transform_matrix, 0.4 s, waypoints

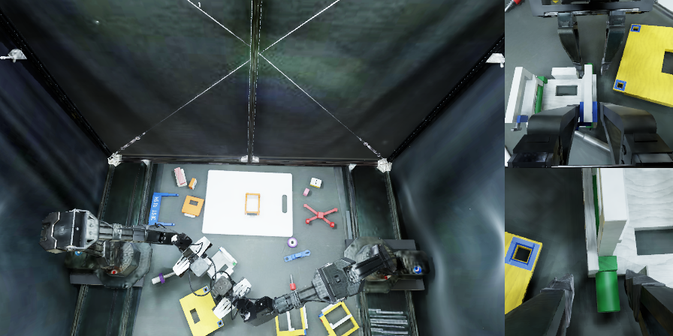R -84 101 22, 50 53 -68, 72 -70 -2, 30. L -32 151 64, -37 -45 -81, -73 68 -5, 20. Camera -177 10 1254, 42 -2 -91, 2 -100 3
right matrix: 0.487 0.718 0.498 -0.084 0.481 -0.696 0.533 0.101 0.729 -0.019 -0.684 0.022; gripper: 0.030
left matrix: -0.575 -0.732 -0.365 -0.032 -0.576 0.679 -0.455 0.151 0.581 -0.052 -0.812 0.064; gripper: 0.020

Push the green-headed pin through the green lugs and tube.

right matrix: 0.491 0.720 0.491 -0.107 0.482 -0.693 0.535 0.079 0.726 -0.026 -0.688 0.040
left matrix: -0.586 -0.717 -0.377 -0.037 -0.567 0.696 -0.441 0.156 0.578 -0.045 -0.814 0.063; gripper: 0.000
